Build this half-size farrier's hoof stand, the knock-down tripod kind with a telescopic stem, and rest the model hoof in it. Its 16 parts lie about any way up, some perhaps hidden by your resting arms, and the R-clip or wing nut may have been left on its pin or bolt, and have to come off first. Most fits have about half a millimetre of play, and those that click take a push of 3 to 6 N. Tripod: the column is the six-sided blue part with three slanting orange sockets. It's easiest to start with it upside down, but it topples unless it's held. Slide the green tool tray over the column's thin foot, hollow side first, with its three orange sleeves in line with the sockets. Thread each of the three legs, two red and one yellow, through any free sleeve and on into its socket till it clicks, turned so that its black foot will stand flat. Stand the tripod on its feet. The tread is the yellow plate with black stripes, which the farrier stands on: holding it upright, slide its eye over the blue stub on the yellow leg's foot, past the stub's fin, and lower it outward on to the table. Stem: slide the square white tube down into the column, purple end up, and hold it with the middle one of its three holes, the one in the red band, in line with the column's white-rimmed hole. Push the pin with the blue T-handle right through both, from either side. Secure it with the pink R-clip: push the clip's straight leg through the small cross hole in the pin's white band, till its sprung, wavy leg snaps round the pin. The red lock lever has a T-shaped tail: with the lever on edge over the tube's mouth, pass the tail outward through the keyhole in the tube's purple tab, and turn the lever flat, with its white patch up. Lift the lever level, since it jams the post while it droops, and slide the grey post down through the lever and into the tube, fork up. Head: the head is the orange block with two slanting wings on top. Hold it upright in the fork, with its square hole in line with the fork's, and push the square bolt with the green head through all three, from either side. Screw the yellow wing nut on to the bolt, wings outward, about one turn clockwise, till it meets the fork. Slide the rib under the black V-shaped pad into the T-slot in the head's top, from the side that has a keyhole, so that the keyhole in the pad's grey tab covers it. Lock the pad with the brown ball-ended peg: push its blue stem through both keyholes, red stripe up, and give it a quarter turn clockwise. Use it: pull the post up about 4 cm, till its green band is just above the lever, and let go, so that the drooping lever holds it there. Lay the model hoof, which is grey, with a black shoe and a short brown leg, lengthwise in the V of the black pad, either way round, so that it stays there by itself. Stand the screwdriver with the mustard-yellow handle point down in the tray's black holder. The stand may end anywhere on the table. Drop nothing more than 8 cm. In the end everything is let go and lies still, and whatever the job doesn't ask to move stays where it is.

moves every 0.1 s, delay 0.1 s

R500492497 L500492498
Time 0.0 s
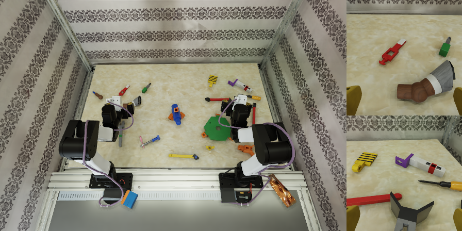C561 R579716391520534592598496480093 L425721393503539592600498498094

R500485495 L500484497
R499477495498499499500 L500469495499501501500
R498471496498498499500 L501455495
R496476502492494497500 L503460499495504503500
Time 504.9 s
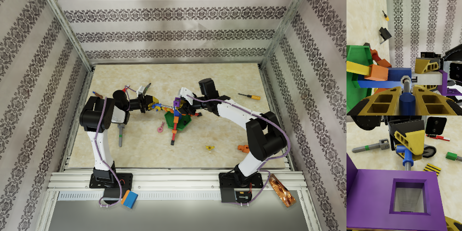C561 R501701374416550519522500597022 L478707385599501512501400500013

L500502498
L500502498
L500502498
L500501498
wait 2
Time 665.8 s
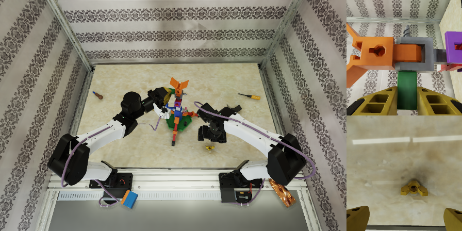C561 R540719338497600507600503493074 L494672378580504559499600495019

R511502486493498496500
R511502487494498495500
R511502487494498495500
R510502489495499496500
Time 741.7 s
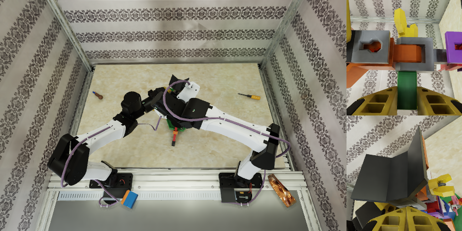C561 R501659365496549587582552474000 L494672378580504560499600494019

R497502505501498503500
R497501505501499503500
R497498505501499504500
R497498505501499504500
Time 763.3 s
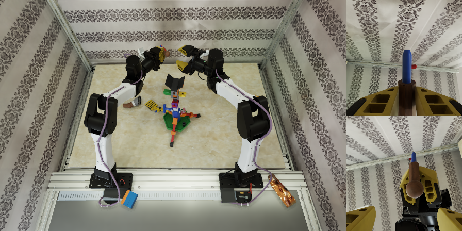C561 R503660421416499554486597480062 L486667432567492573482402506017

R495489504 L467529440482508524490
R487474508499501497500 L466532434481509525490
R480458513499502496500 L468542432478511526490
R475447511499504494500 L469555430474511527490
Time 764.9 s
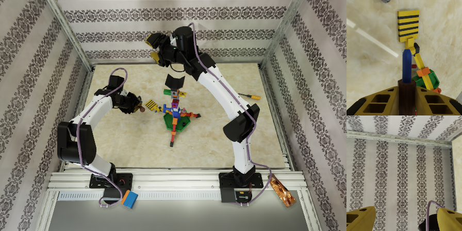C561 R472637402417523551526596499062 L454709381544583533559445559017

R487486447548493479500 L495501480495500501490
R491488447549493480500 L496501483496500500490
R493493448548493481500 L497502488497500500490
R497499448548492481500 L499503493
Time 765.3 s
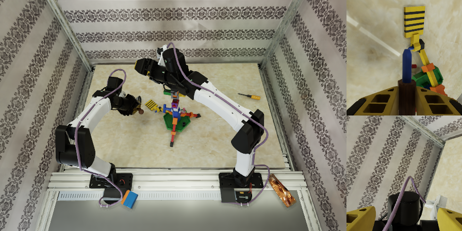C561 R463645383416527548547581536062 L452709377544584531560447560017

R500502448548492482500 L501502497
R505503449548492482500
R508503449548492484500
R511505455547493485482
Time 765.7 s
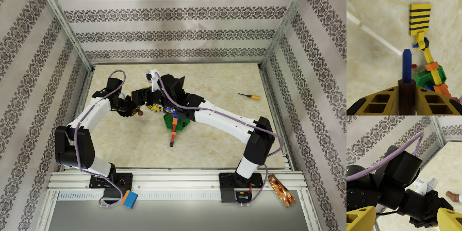C561 R460658362415530544553549569062 L452710376543585530560448561017

R512509462545494486482
R510516482539498487490
R507523499533501488500
R504531518526505489500
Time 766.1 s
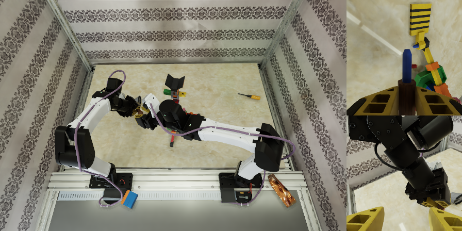C561 R462672348416531544549512586045 L452710376543585530560448561017

R502539529522508490500
R501549533518510489500
R504557533515510488500
R508545531513510490500
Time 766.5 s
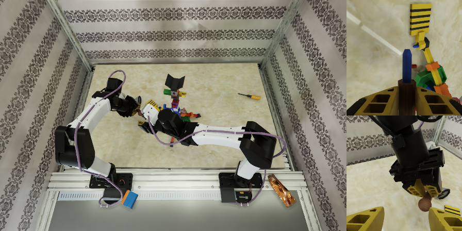C561 R462689352421534551551490585045 L452710376543585530560448561017

R509530528512509494500
R506511522510507498500
R504500516508505500500
R503494513507504500500
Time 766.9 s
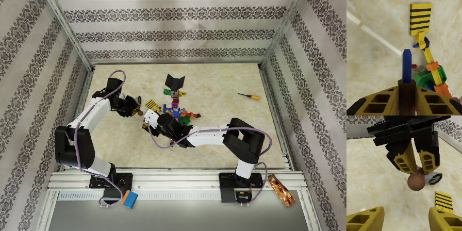C561 R464703357427538557554480582045 L452710376543585530560448561017

R503494511505504500500
R504497510504504499500
R504498509504504499500
R504498509504504499500
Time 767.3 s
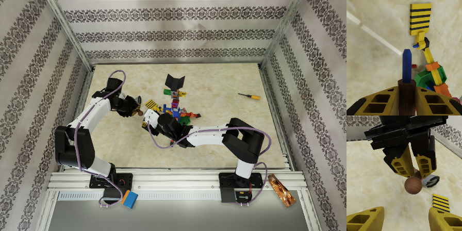C561 R464702358427536559555478581045 L452710376543585530560448561017

R503499508503503500500
R502500505
R501501502
hold
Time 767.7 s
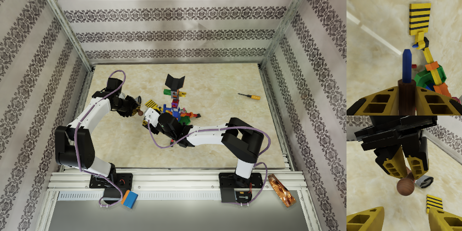C561 R465701360429534562557476579045 L452710376544585530560448561017

hold
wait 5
R497501501
R495502503
R490504507499500501500
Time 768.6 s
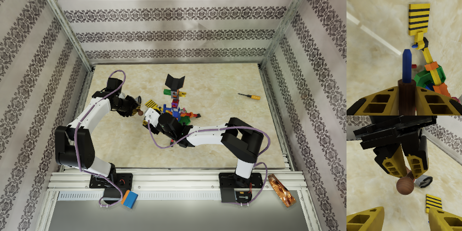C561 R465702361430534562557476578045 L452709376544585530560448561017

R485503512499501503500
R481498516500501504500
R478491518501501506500
R482484514501501507500
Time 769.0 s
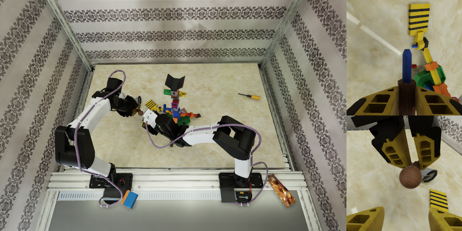C561 R462709363431538562557475578045 L452709376544585530560448561017

R483484512501500507500
R485486511501500506500
R484487512500500505500
R487488509500499505500
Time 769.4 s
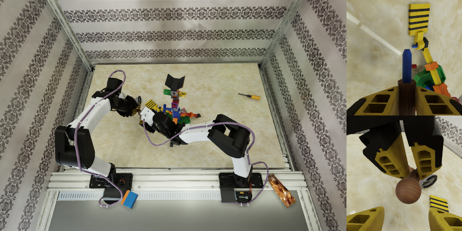C561 R459709366431536563558475578045 L452709376544585530560448561017

R488487507500499505500
R488489507500499504500
R486489508500499504500
R486489508500499504500
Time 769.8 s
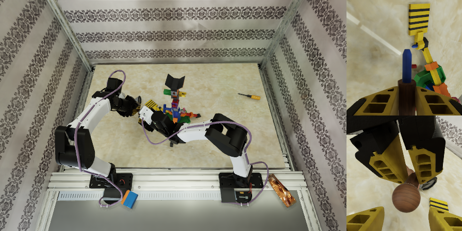C561 R457710368432536563559475577045 L452709376544585530560448561017

R488489507500499504500
R489489506500499504500
R491489505500499504500
R491488504500499504500
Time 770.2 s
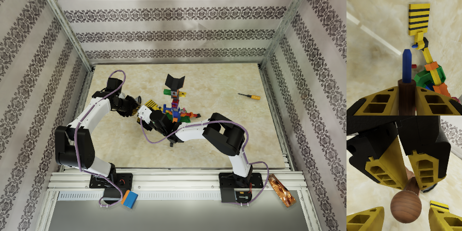C561 R456710369432536564559475577045 L452709376544585530560448561017

R492487503500499504500
R492487503500498504500
R492487503500498504500
R492487503500498504500
R493489502500499503500
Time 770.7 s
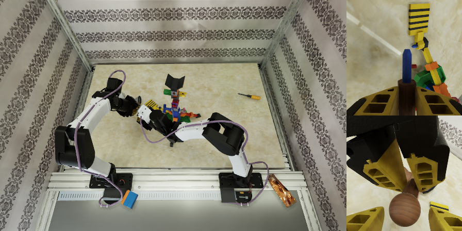C561 R455709370431535564559476577045 L452709376544585530560448561017

R495494500
R498499499
R499502498
R500503499
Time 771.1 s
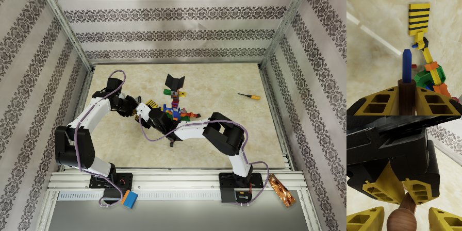C561 R454706370430532564559476577045 L452709376544585530560448561017

R500503499
R500503499
R501502499
R501502499
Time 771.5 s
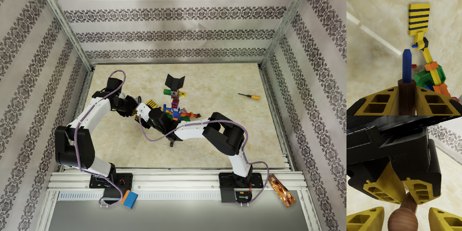C561 R454707370430533563559477577045 L452709376544585530560448561017

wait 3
R501502500499500499460
R501501500500500499460
R501501501500501500475
R501501501500500500475
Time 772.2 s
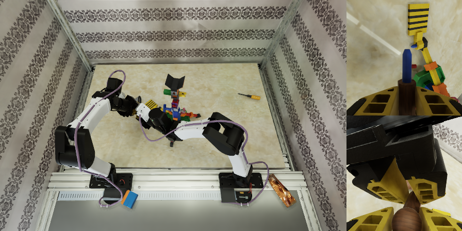C561 R453707370429533562558478578026 L452709376544585530560447561017

R501501501500500500475
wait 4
R502500498499502498490
R503500496498503496490
R509499488496507491490
R516498483494512486490
R528494473494516480490
R538489466494519476490 L498498504
R549481461498520473490 L495498509503497502490
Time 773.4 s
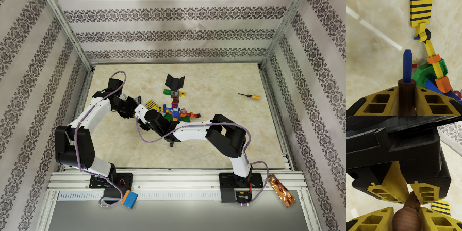C561 R455707366438543566562476574026 L455710372548584524561448560017

R557474458501519471490 L487499516505494505490
R565465458506518469490 L478501523507490509532
R571456458510517466490 L469504531509486513532
R572446464513515464490 L461504534509485515524
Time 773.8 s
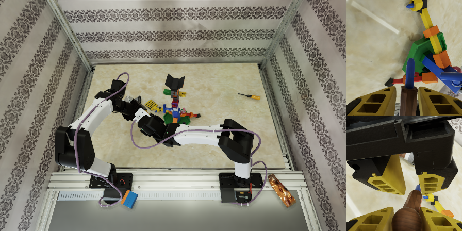C561 R465703356459556572566463566026 L459708369555581519561445558035

R564438483516515468490 L480496515504493508500
R562436495518514468490 L489484502502498502500
R562437497519512465490 L489473497
R558433494520509464490 L497467500505500494500
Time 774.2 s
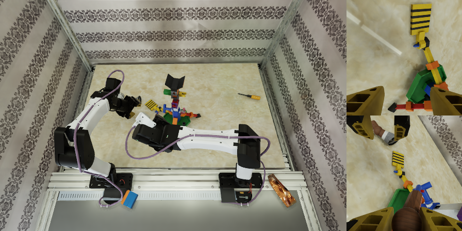C561 R478686348483555581558439554026 L450708375543585530559448561047

R555431492520506463490 L505464503508501490500
R550447498519504465490 L524464511514503482500
R547463504518503466490 L538463521519504474500
R537481508514502472490 L548458524524507467500
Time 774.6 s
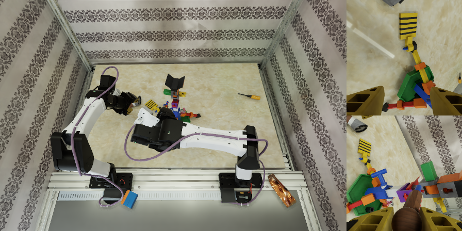C561 R488667347498545589544420541026 L450701379547579539554439559047

R527486509511501478490 L552454519525510463500
R520489506509501485490 L555445509527515462500
R518491504507501488490 L556436500528519462500
R516491503506501490490 L552431485529523465500
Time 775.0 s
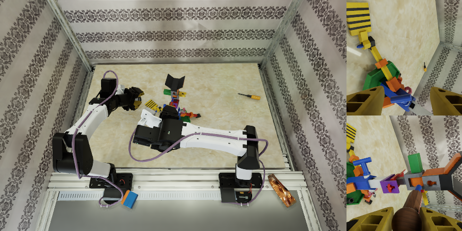C561 R492665348504540592533413536026 L460695385568554550533417544047

R515491503506500490490 L548430474529527467500
R515491502506500491490 L541436463526528472500
R515492502506501491490 L534442457524528476500
R513490502505501495490 L526453460520524483500
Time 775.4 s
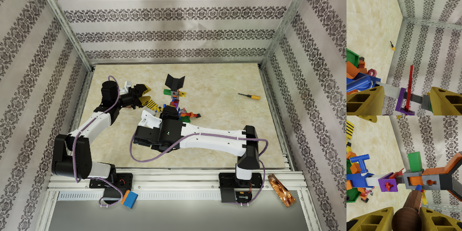C561 R493666348506538592528411535026 L472682381586521546512403522047

R511489501504501497490 L519463465517520488500
R508491500 L513472473513515493500
R505495500 L510481478509512496500
L509486481506510498500
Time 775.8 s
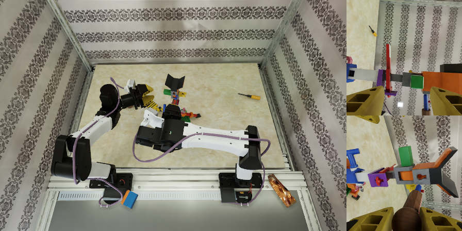C561 R496663349508534594525408531026 L475675376593505537502400509047

L508490483505509498500
R499502500 L507491484504508499500
R499502500 L507492485504508499500
R499502500 L506494487503506499500
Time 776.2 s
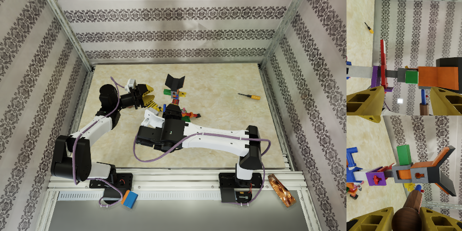C561 R497663349508533594525408530026 L476673374594503533501400507047

R499502500 L504497492502504500500
R499501500 L502500496
R499502500
hold
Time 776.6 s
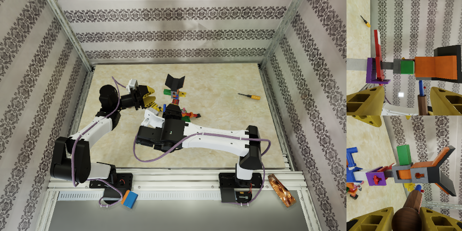C561 R497663349508533594525408530026 L477671371596502529501400504047

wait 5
L506501503500503500500
L513501504500506499500
L521500507499510498500
L524497511499511498500
L521492511500509497500
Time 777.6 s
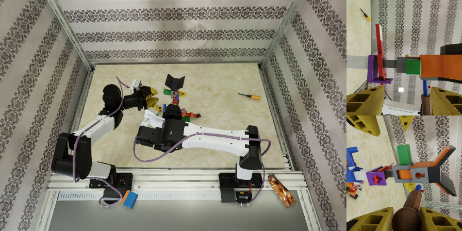C561 R497663349508533594524408530026 L482673371597503523501400506047

L517490509502506497500
L515492508502503498500
L511494508
L510495509
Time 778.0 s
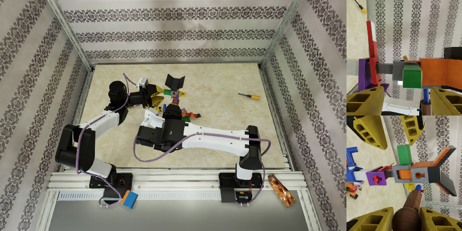C561 R497663349508533594524408530026 L487672372599501516501400505047

L509496511
L510497513
L510497513
L509497515500497499500
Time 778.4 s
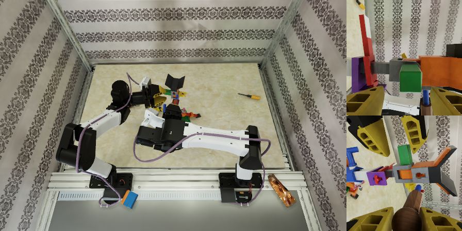C561 R497663349508534594524408531026 L490672371599501513501400505047

L509497515500496499500
L506497516500496499500
L504498515500496499500
L502498515500496499500
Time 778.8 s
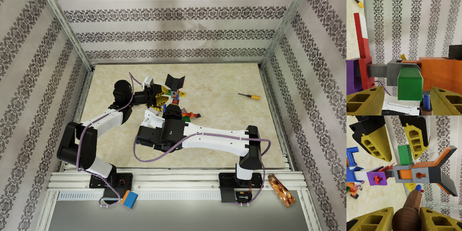C561 R497663349508534594524408531026 L492672371599501512501400505047

L502498515500496499500
L502497514500496499500
L502497514500496499500
L501497512500497499500
L500498507
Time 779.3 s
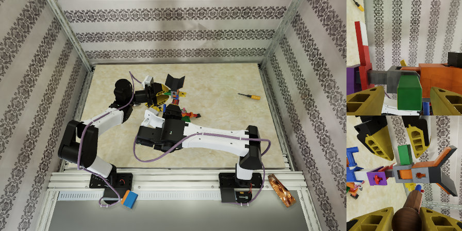C561 R497663349508534594524408531026 L492672373599501514500400505047

L500498503
hold
hold
hold
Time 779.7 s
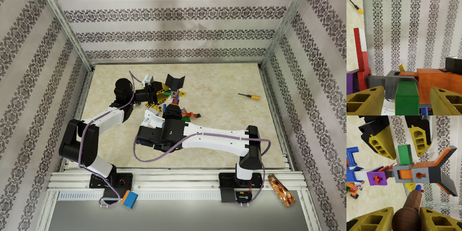C561 R497663349508534594524408531026 L493671375599500516500400505047

hold
L500500500500500500460
L500500500500500500460
L500500500500500500473
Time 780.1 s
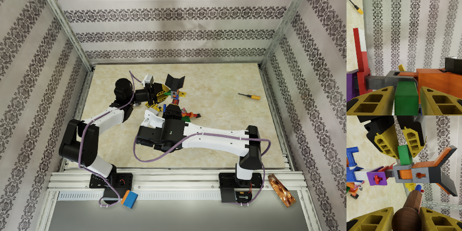C561 R497663349508534594524408531026 L493671375599500516500400505023

L500500500500500500482
L500500500500500500482
L500500500500500500482
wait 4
R497500498501499499490
R495501496502497497490
R494502495503497496490
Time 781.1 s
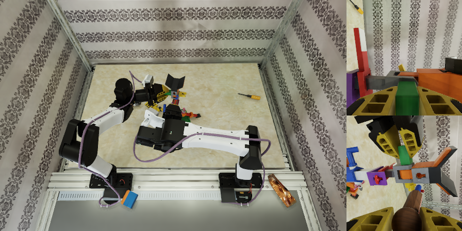C561 R497664349508534594524408531026 L493671375599500516500400505019

R493501495504496495490
R491498494506496496490
R490496493506496496490
R492494495506497498490
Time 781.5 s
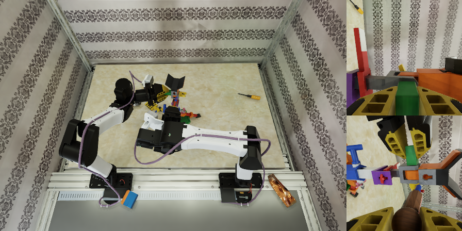C561 R496666348508533594519407531026 L493671375599500516500400506019

R494493497505498499490
R495494498505499499490
R496494498505499499490
R496494498504499499490
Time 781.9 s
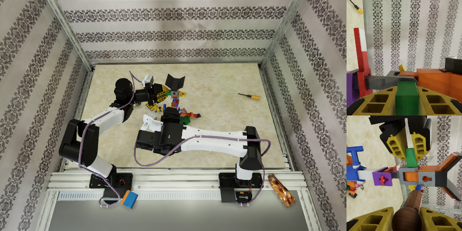C561 R495666347507532595517406530026 L493671375599500516500400506019

R496495498504499499490
R496496498503499500490
R497497499
R498499500
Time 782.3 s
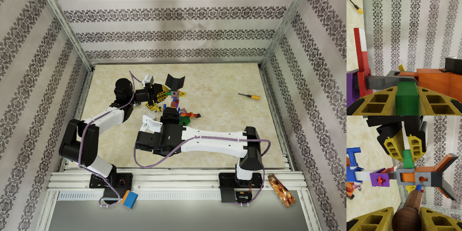C561 R495665347506529595517405528026 L493671375599500516500400506019

hold
hold
hold
hold
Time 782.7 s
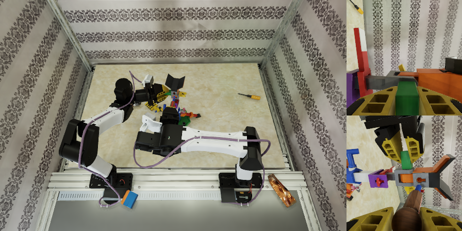C561 R494664347506528596517405527026 L493671375599500516500400506019

L500500501
L500500501499500500490
L501500502
L501500502498500501490
L501500502
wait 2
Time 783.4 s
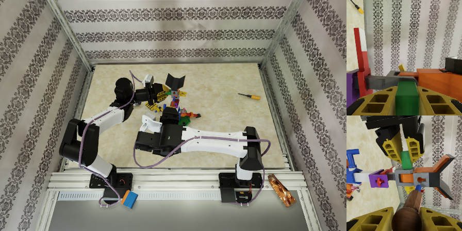C561 R494664347506528596517405527026 L493671375599501516500400507019

hold
hold
hold
hold
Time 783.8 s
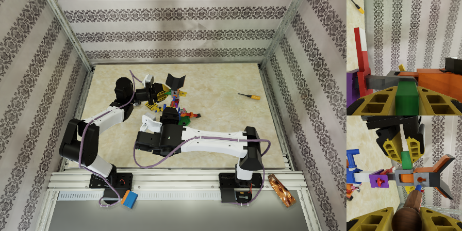C561 R494664347506528596517405527026 L493671375599501516500400508019

hold
hold
R499500501
R499500503498501500490
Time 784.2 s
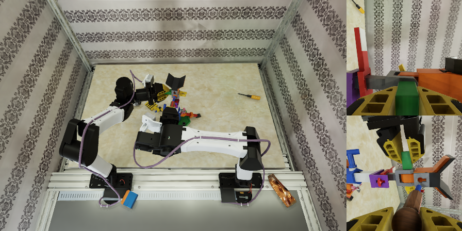C561 R494664347506528596517405527026 L493671375599501516500400508019

R499499505
R499497508497502502490
R500494507497501503490
R501493508498501504490
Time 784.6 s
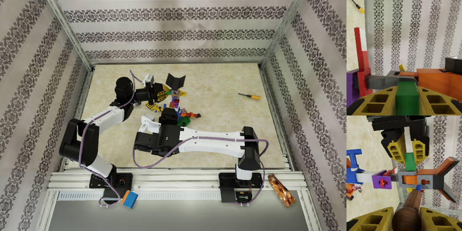C561 R493666347507529596515405527026 L493671375599501516500400508019

R501494506498500503490
R501494504498500503490
R501494503498500503490
R502494503498500503490
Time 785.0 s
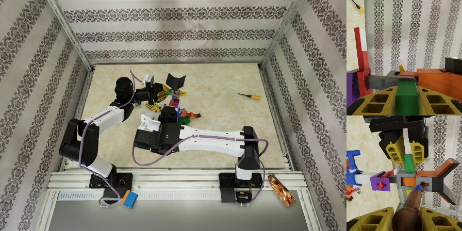C561 R493665348507529595515405528026 L493671375599502516500400508019

R502494502498501504490
R503494502498501504490
R503493502499501504490
R502493501499501503490
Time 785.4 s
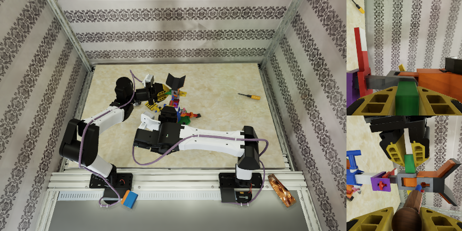C561 R493665349507530595515405529026 L493671375599502516500400508019

R502494500
R502495500
R503499500
R503500500
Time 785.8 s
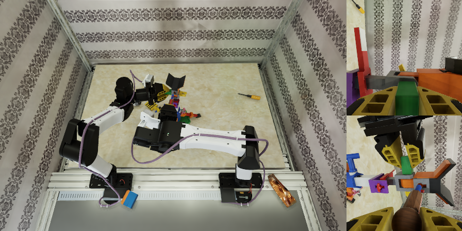C561 R493664349506531595519406529026 L493671375599502516500400508019

R503500500
R502500500
hold
hold
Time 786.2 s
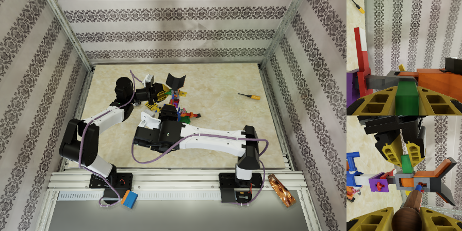C561 R493664349507531595519406529026 L493671375599502516500400508019

hold
R501500501
R501500501
R502500502
R502500503
R501500502
